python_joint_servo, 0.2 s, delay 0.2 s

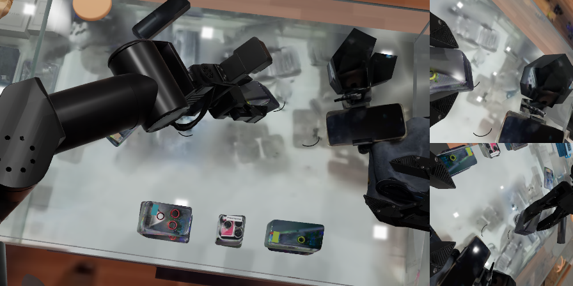R joints -90 -85 102 -120 -62 29 26, 432 -239 156, 35 57 -75, 85 -53 -1, 74. L joints -95 18 -123 -69 93 22 -5, 607 -7 61, 36 -45 -81, -83 -56 -6, 61. Camera 165 13 1061, 32 4 -95, 13 -99 0
right.servo_j([-1.575, -1.492, 1.778, -2.097, -1.089, 0.501, 0.448])
right.gripper.move(0.074)
left.servo_j([-1.660, 0.309, -2.153, -1.202, 1.629, 0.392, -0.095])
left.gripper.move(0.061)

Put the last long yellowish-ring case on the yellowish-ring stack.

left.servo_j([-1.673, 0.334, -2.181, -1.237, 1.548, 0.334, -0.216])
left.gripper.move(0.057)
